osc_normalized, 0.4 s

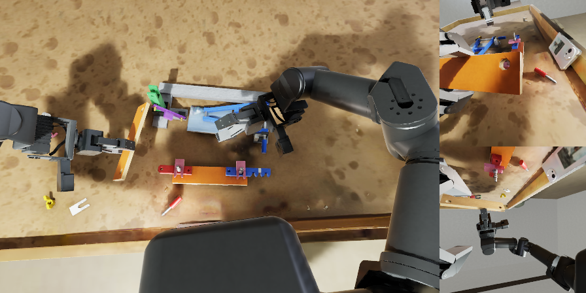R 394 -25 201, -26 96 0, 0 0 100, 79. L 400 238 140, 0 -74 -68, 15 67 -73, 56. Camera 146 -2 848, 30 -4 -95, -11 -99 0

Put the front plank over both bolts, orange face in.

[0.000, 0.000, 0.000, 0.000, 0.000, 0.000, -0.50, -0.059, -0.231, 0.090, -0.199, 0.063, -0.043, 0.22]
